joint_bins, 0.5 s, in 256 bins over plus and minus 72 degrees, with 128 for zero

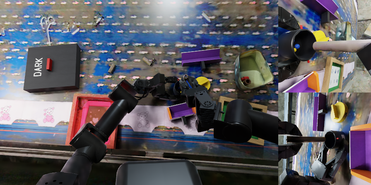R joints -61 -62 81 -132 83 -17 59, 461 -126 181, 74 19 -64, -25 97 0, 18. L joints -33 8 -42 -54 2 -1 -51, 472 -126 15, 10 -88 -46, -99 -11 -1, 72. Camera 153 -3 1015, 28 9 -95, 4 -100 -8

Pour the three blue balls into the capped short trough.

137 134 134 138 142 135 122 0 128 128 128 128 128 128 128 77
